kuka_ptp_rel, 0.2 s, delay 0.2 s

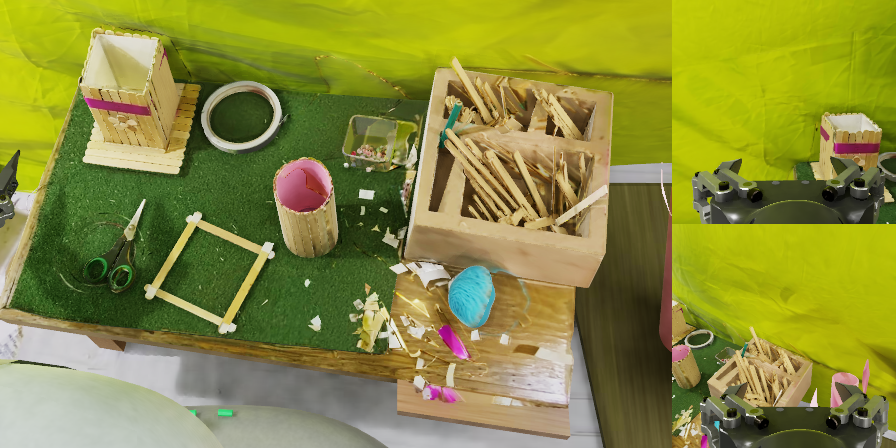R joints -131 51 111 123 51 -34 -52, 297 -446 287, 75 32 -58, 40 -92 0, 97. L joints 99 -79 -36 -127 -9 14 5, 421 230 134, 95 -12 -28, -13 -99 -4, 97. Camera 2 -198 877, 41 7 -91, 3 -100 -6

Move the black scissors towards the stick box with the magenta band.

R: PTP_REL {A1 -1.70, A2 -0.32, A3 -0.64, A4 1.51, A5 2.72, A6 -0.43, A7 4.95}
L: PTP_REL {A1 0.28, A2 2.14, A3 1.80, A4 -1.36, A5 -0.93, A6 2.66, A7 -2.60}
L: GRIP(90.4)
